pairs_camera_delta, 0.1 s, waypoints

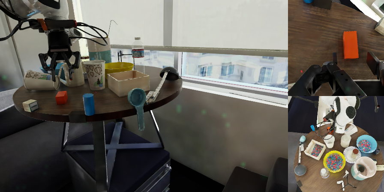R -297 -65 622, 14 98 -13, -97 11 -20, 54. Camera 234, -3 -93 -36

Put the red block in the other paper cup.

position x=-7 y=+17 z=+2 rotation rx=+1.4 ry=-2.7 rz=-0.5 grip=+1
